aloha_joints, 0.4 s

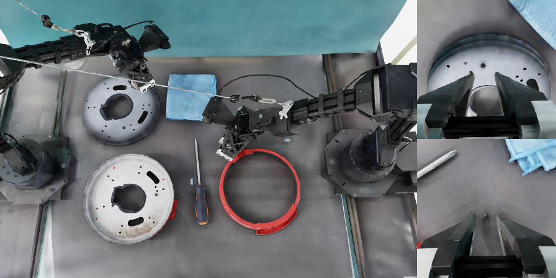R joints -9 12 34 -12 27 28, 81 -84 19, 15 30 -94, 89 -45 0, 24. L joints 40 11 18 0 62 0, 245 182 68, 0 0 -100, -76 -65 0, 25. Camera -263 -14 958, 34 -2 -94, -2 -100 1
[0.702, 0.186, 0.306, -0.001, 1.076, 0.003, 0.36, -0.156, 0.201, 0.585, -0.214, 0.463, 0.490, 0.34]

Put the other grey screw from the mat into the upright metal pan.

[0.702, 0.186, 0.306, -0.001, 1.076, 0.003, 0.34, -0.156, 0.207, 0.587, -0.219, 0.453, 0.497, 0.35]
